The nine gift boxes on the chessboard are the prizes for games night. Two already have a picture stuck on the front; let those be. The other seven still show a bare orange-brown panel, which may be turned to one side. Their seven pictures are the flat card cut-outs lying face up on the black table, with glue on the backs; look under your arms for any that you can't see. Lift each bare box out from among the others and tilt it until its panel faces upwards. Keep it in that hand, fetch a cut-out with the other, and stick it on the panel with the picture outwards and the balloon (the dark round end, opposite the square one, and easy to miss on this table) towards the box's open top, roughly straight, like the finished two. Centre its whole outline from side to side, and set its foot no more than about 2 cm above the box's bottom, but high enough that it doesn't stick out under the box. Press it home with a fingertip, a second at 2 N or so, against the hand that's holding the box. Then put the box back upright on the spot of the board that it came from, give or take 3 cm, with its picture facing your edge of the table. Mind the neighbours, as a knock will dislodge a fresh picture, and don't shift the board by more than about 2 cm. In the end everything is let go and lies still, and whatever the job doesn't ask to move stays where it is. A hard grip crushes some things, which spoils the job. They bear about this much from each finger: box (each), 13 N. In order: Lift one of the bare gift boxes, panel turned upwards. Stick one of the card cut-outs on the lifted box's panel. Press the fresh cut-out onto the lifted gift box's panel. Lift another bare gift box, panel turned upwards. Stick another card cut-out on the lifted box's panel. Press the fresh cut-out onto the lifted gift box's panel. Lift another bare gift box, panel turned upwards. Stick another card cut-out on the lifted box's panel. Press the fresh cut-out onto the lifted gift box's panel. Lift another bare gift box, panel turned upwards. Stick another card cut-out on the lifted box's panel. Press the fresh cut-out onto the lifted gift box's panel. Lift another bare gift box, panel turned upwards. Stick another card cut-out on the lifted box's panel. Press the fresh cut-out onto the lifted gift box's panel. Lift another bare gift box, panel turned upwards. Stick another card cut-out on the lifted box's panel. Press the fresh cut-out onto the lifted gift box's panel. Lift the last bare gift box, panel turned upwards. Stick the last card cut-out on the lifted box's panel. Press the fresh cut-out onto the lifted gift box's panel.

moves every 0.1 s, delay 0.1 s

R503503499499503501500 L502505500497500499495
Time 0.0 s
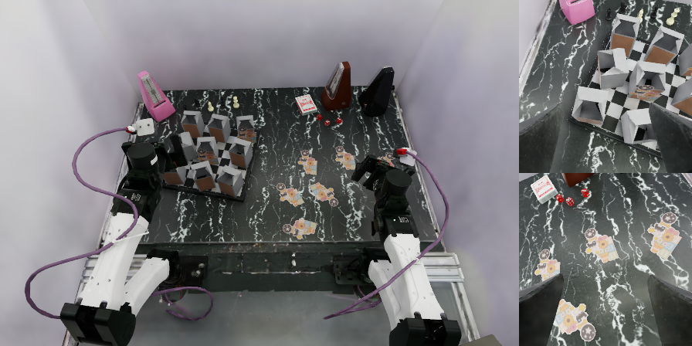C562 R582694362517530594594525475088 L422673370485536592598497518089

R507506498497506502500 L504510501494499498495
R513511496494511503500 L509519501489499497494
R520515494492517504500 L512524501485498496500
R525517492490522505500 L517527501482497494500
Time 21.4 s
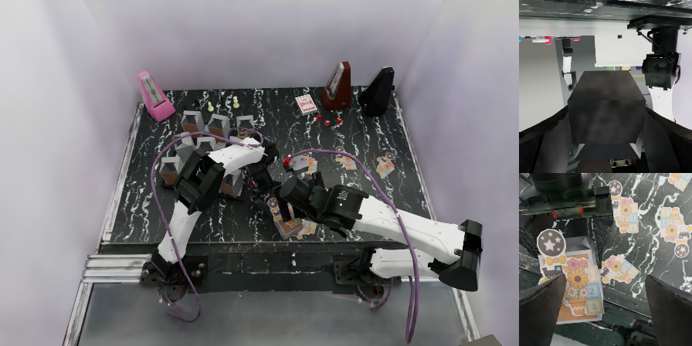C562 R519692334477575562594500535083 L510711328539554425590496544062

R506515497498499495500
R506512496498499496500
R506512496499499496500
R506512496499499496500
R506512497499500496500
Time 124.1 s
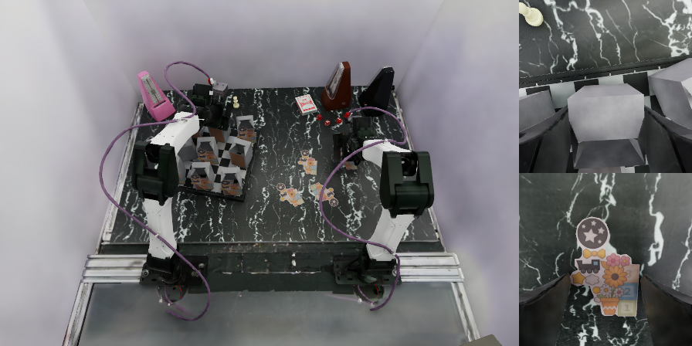C562 R575735398499583556600500503074 L456715428521574564594502467062

R499503497499500500493 L501498501
R499504497498500500495 L500498501
R499503497499500500493 L500498501
R499504497499500500495 L500498501
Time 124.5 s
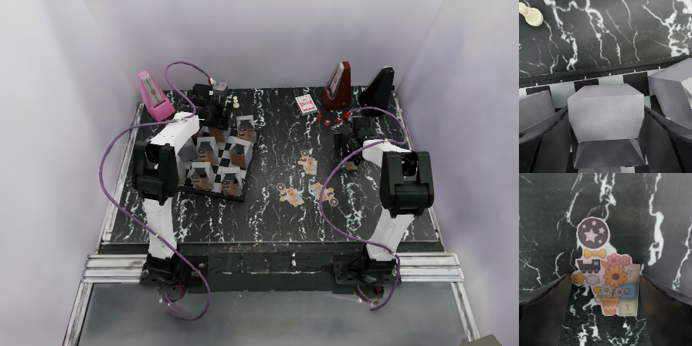C562 R575735397499583556600500503072 L456715428521574564594502467062

R499503497499500500495 L500498501
R499501500500500500507 L500492499500500500500
R499498502501500501500 L499486498499500500500
R499498502 L499472494496500499500
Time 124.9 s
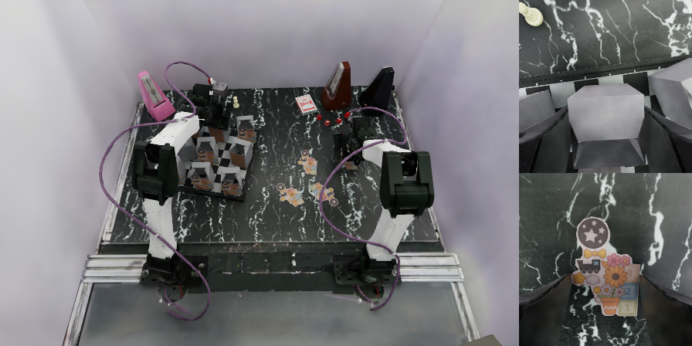C562 R575735397499583556600500503072 L456715428521574564594502467062

R499497502 L499459490494500498500
R499497502 L500463489494500498500
R499497502 L500464484492499496500
R499496502 L499468479490497495500
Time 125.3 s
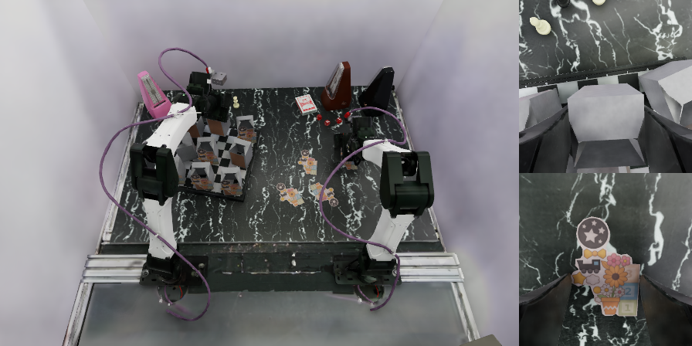C562 R575735397499583556600500503072 L457704429522574563594501467062

R500496503 L498462477490497494500
R500496503 L498470482492497495500
R499495503 L501474478491496494500
R499495503502500501500 L504476473488495492500
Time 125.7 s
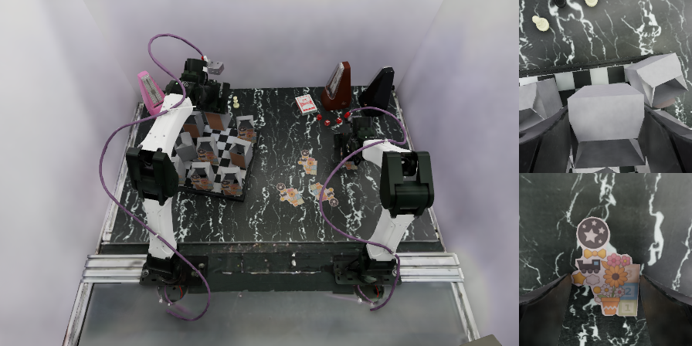C562 R575735397499583556600500503072 L458691425525576560595494469062

R499495503 L508471470488494491500
R500495503 L508476476490495492500
R500494503 L516484471488495492500
R500494503 L523493467485495491500
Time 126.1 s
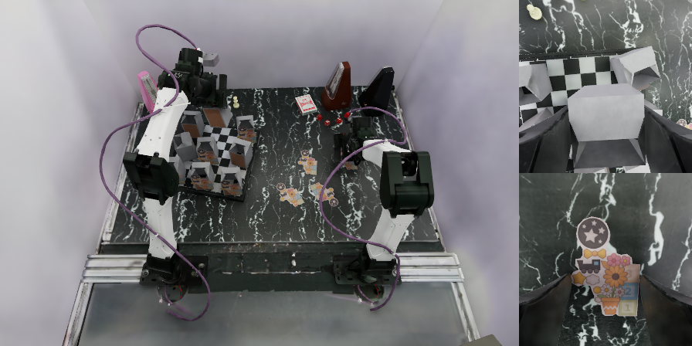C562 R575735397499583556600500503072 L459680420527577557596485474062

R500493503 L532494463483495490500
R500493503 L527496470487497491500
R499493503 L528498470486496491500
R499493503 L529503469485496492500
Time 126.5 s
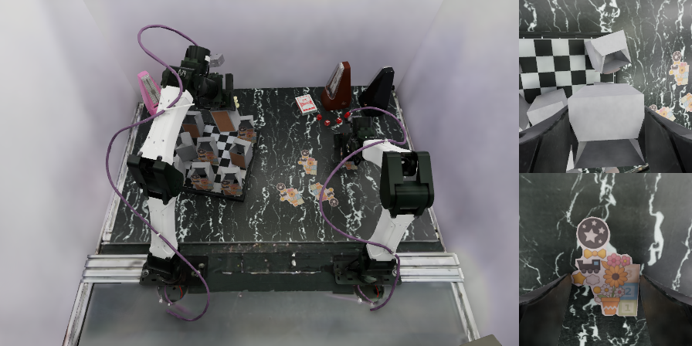C562 R575735397499583556600500503072 L467677413531580550595476479062

R500492503 L534501466483495491500
R500492503 L528500473487496493500
R499492503503500501500 L532505472485497493500
R498492503 L531510472484496493500
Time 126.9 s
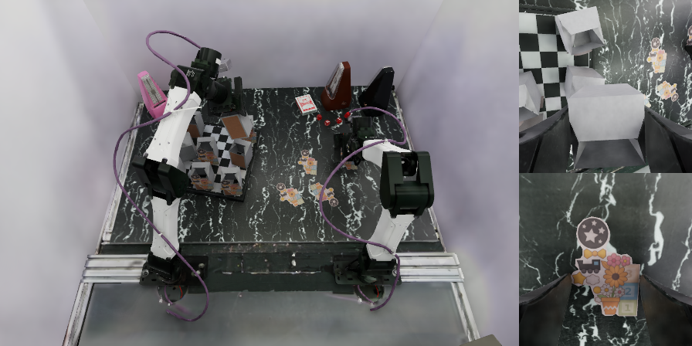C562 R575735397499583556600500503072 L477677404536584541593466486062

R498492503 L535512471482496493500
R499492503 L526511477485497494500
R499492503503500500500 L529513475484497495500
R499491505504500500500 L530515474483497495500
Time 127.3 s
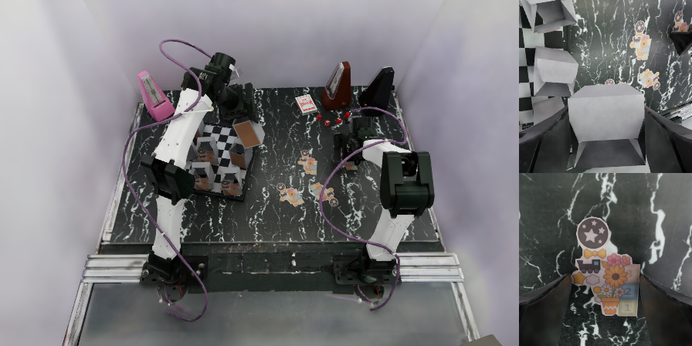C562 R575735397498583555600500503072 L486680397540586531591460493062

R500491506504500500500 L534516471481496495500
R501491508505501500500 L525513477485497496500
R501491509505500500500 L527514475484497497500
R501491509505500499500 L527515474483497498500
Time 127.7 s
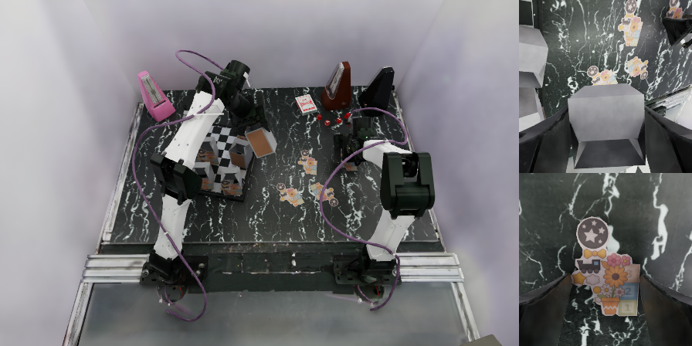C562 R574735396498584554600501503072 L495685391543588519590456501062

R501490509505500499500 L530520471480497498500
R498481506506499500500 L531524469478496499500
R495471502506497500500 L532525464476497499500
R493466498505496500500 L530521465477496500500
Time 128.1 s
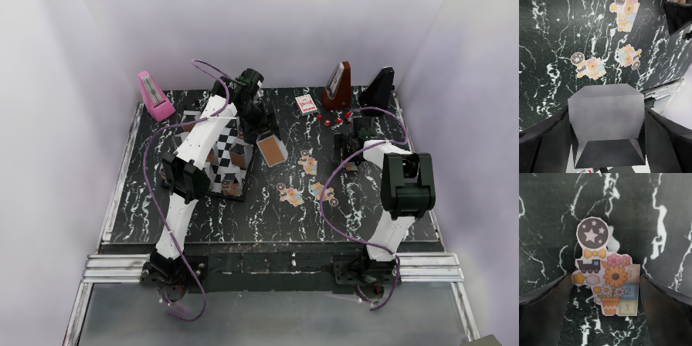C562 R574733396497583556600501503072 L504691384543590507589456510062

R487466487504494500500 L527519466478496500500
R481471478502492500500 L525519466478495501500
R477474471501491499500 L524519465478495501500
R482484477499492499500 L516515472482496501500
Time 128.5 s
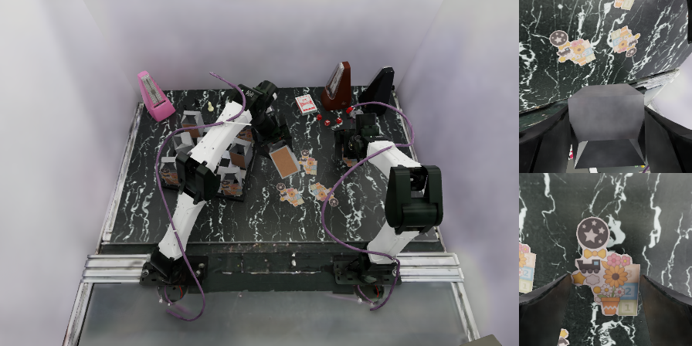C562 R571721393494579561600502507072 L513697376544590493589459520062

R483485477500493499500 L514519472481497502500
R483486475500493498500 L514523472479496503500
R479484468500492498500 L516527470477496504500
R483486477500493498500 L511523474480497504500
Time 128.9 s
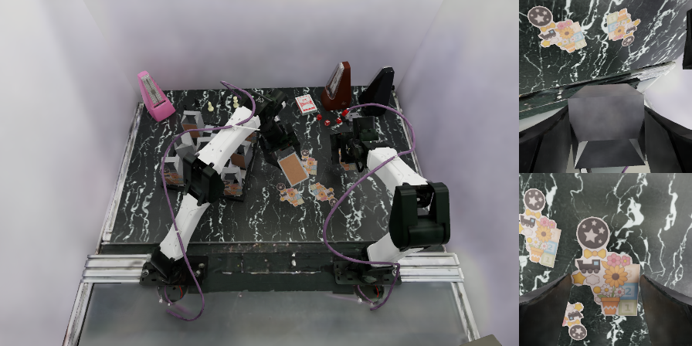C562 R565715385490579561599502513072 L519701370544588482588462528062

R485484478501494498500 L508522472480497504500
R485488476500494498500 L506519472480496504500
R481488468500493498500 L505520471478495505500
R478483465501492499500 L503520472478495505500
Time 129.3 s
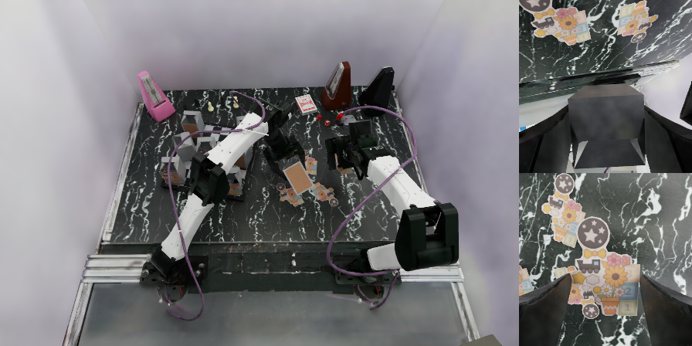C562 R558708377485577562598502521072 L522709364541586470588471537062

R480481465502493499500 L501522473478495505500
R482483466502495499500 L497527472476494506500
R481487466502495498500 L494526475478494507500
R481488466503495498500 L493522478480495507500
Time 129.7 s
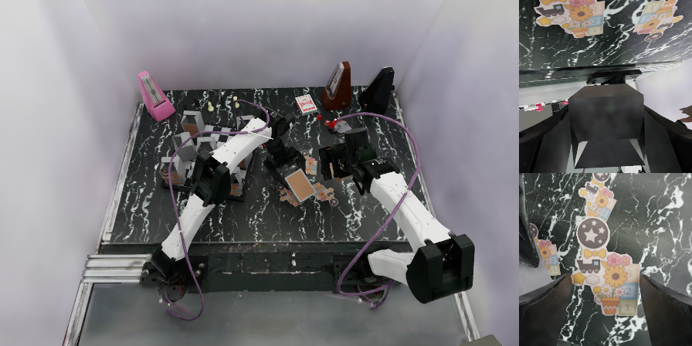C562 R550700366477573564595502531072 L522715358539582458587482545062

R482489469503495498500 L492517480483495506500
R480491471504495500500 L492514482485496505500
R477493474505494501500 L491513482486496505500
R475496475505494501500 L493506485488497504500
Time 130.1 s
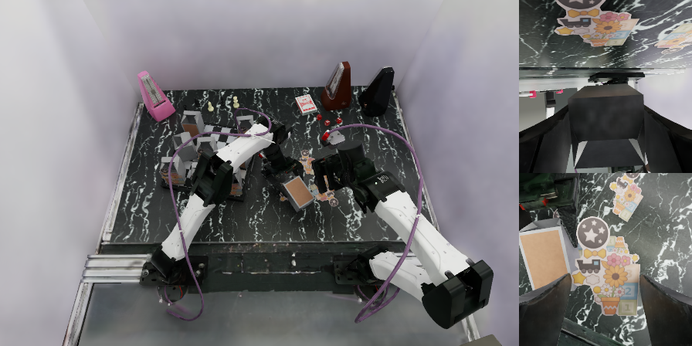C562 R542694354469569566591502541072 L521721354536579450586492550062

R483498485504497500500 L495502488490498502500
R486503490503498500500 L495499489492498502500
R489508494502499499500 L495499490492499502500
R487510493501498499500 L495499490493499502500
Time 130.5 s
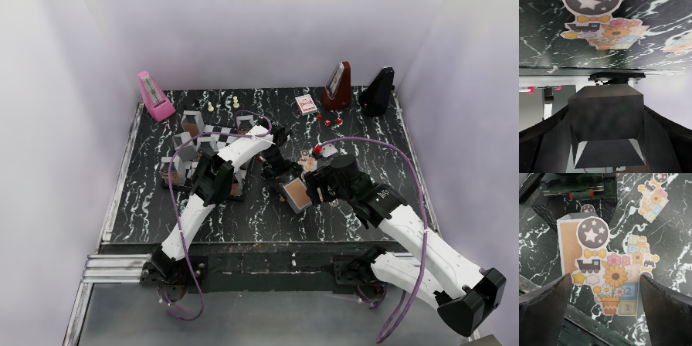C562 R535693346462566565587503549072 L521723353536577448586494551062

R486506495502498500500 L495498491493499502500
R488502499503499501500 L495498490493499502500
R490502502504500501500 L495499491493499502500
R491502504504500501500 L495499492495499502500
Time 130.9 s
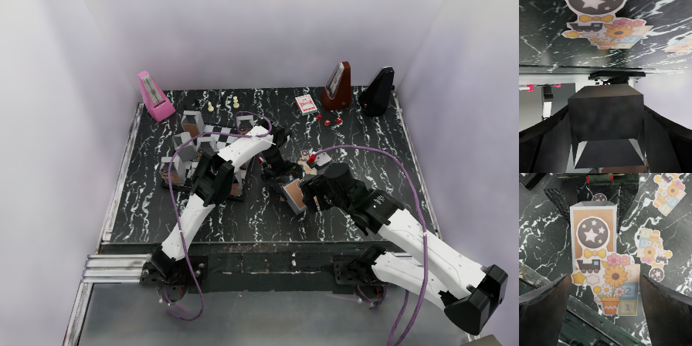C562 R532696342459567562585503553072 L520723352536576446586496552062

R490502505504501501500 L497498496497500501500
R490501506504501501500 L498498498
R490501506504500501500 L499496500
R491500507504501501500 L500497502
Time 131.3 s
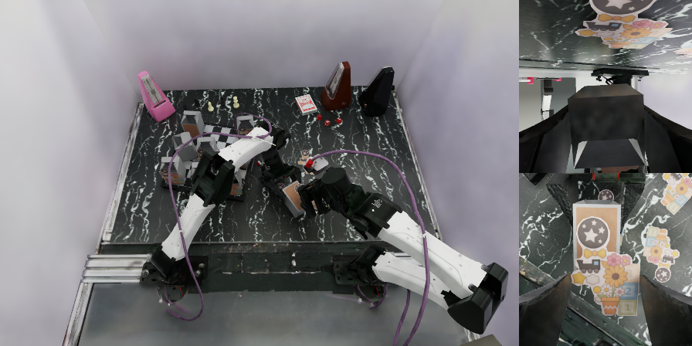C562 R530697340457567561584503555072 L519723350535574443585500552062

R493499508504501501500 L500498502
R494497509504502501500 L501498502
R495496510504502501500 L501498502
R495496511504502500500 L501498502
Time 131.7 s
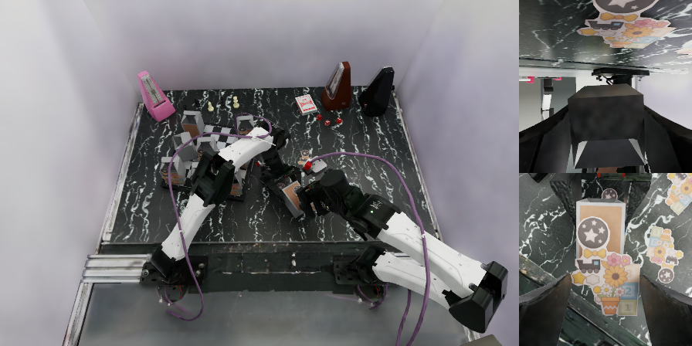C562 R529698339456567560583503556072 L519723349535574442585500552062

R495497511504502500500 L501498502
R495497510504502500500 L501498502
R495497509503502500500 L501498502
R497498507 L501498502
R498498504 L501498502
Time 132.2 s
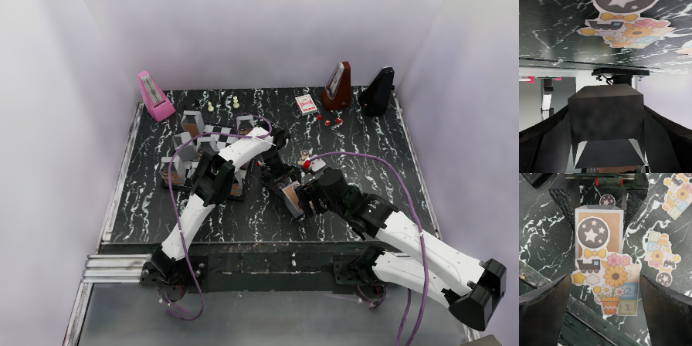C562 R528698341457565563583502555072 L519723349535574443585500552062

R499497502 L501498502
R499497501 L500499502
R499498500
hold
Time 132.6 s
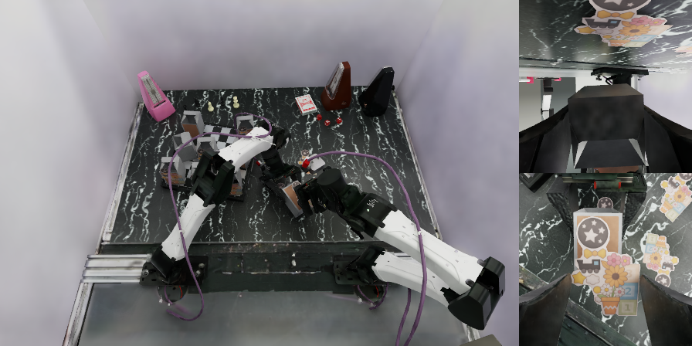C562 R528698341458565564584501554072 L519723350535574443585500552062

R499498500
R500498500
R499498500
R499498500
R500498500
R500498500
R500498500
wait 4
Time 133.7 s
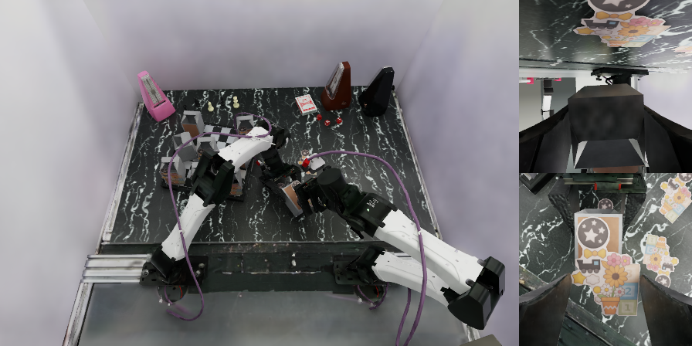C562 R528697342458564564584501554072 L519723350535574443585499552062

hold
R494502504498499498500
R487504510496499496500
R482508516494500494500
R482512517493500493500
R485514515494500494500
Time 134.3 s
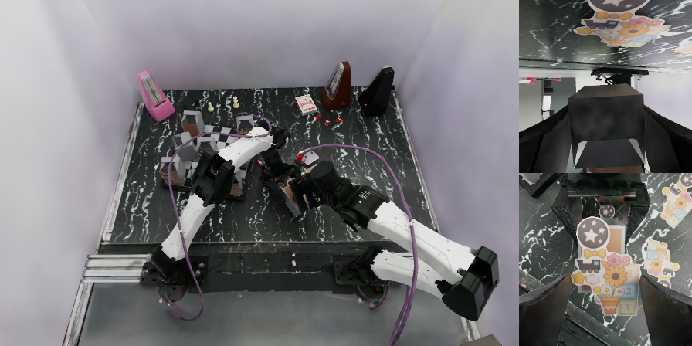C562 R524698345460569561584500554072 L519723350535574443585499552062

R491507510497500497500
R493504507498500498500
R494506506498500498500
R494509505497500497500
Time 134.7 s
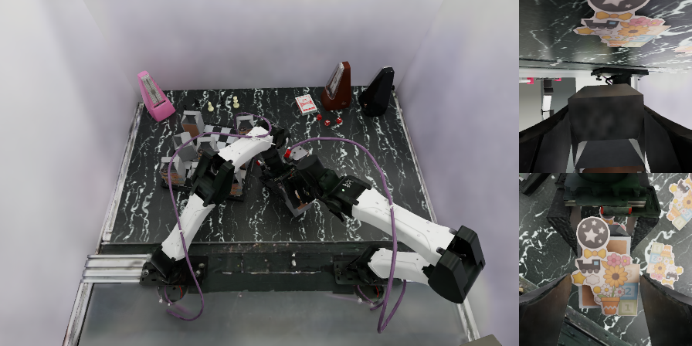C562 R521701348464573557584499554072 L519723350535574443585499552062

R495510505497500497500
R497506503
R498506502499500498500
R499508501498500498500
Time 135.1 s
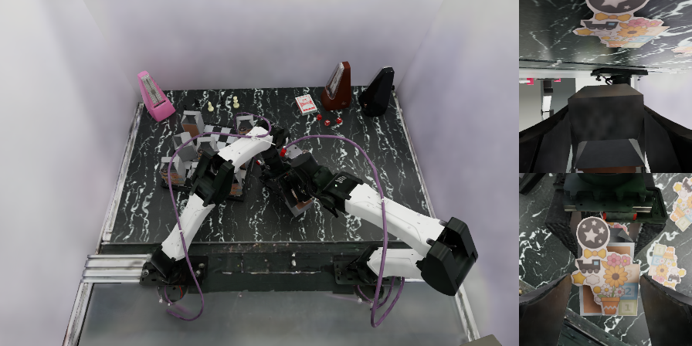C562 R520704349466576555584498554072 L519723350536574443585499552062

R499510502498500497500
R500508502
R500504501
hold
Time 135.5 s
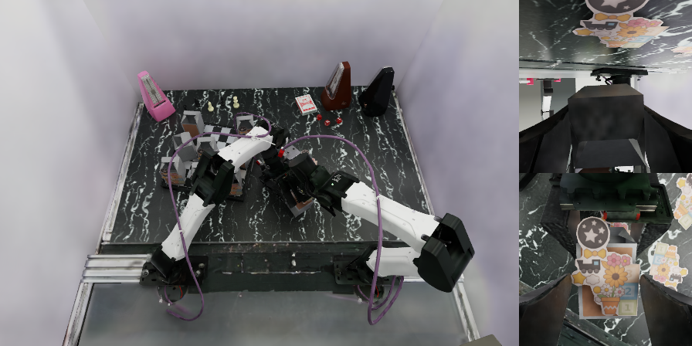C562 R520706350467578553584498555072 L519723350536574444585499552062

hold
hold
R500501501500500500514
R500501501500500500511
R500500501500500500508
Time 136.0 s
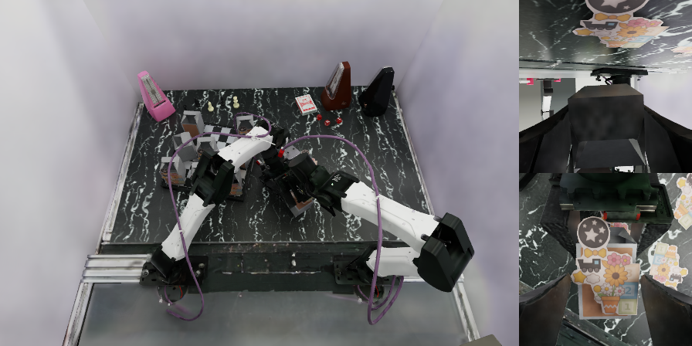C562 R520706350467578553584498555078 L519723350536574444585499552062

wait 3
R500493499502500502500
R501485499504500504500
R504481499506501506500
R507477501507502507500
R518481507506506506500
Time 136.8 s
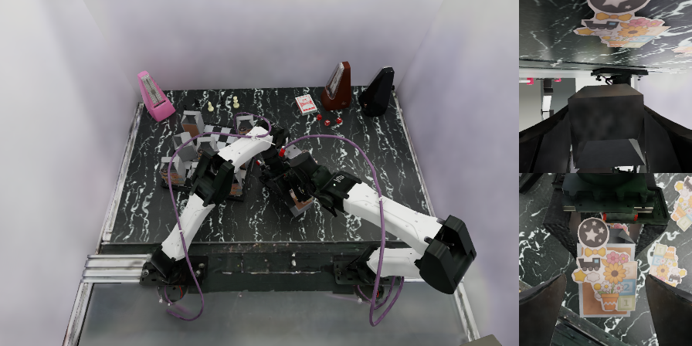C562 R520703350465576555584499555083 L519723350535574443585499552062

R527491512504510503500
R527499512501510501500
R524507509499509499500
R522512506498507498500
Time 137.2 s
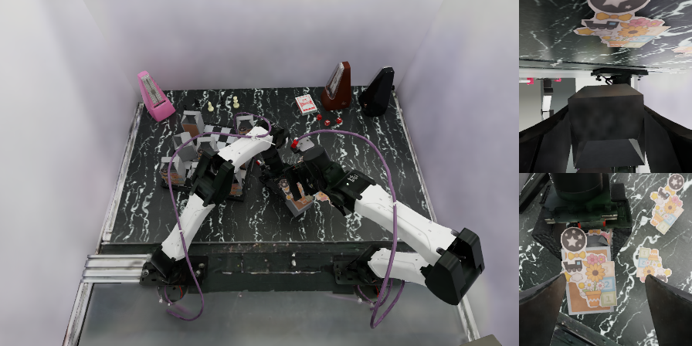C562 R525698354467571562588500547083 L519723350535574443585499552062

R521514506497507497500
R516518503496505496500
R510521499495503496500
R506523497494501495500
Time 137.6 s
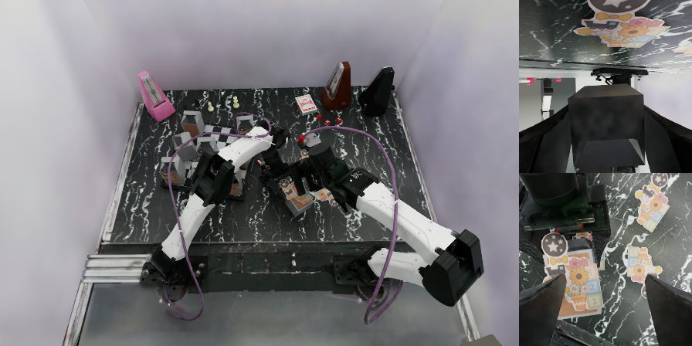C562 R529698357471571564591500542083 L519723350535574443585499552062

R505522496495501495500
R504521496495500496500
R504518496496500496500
R504518496496500496500
